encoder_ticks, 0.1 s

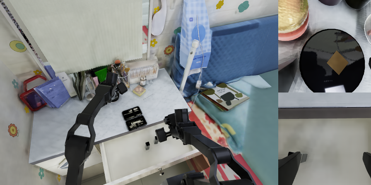R joints -10 79 27 -10 -6 -12, 282 -262 -1, 49 3 -87, 6 -100 0, 75. L joints -25 145 125 -39 -10 -42, 565 -1 29, 54 -7 -84, 27 -93 24, 86. Camera 7 -15 747, 60 -16 -79, -26 -97 0
1932,2946,2359,1936,1974,1913,75,1764,3695,3469,1608,1938,1571,86

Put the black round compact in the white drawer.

1932,2946,2359,1936,1974,1913,74,1766,3709,3481,1611,1943,1575,86
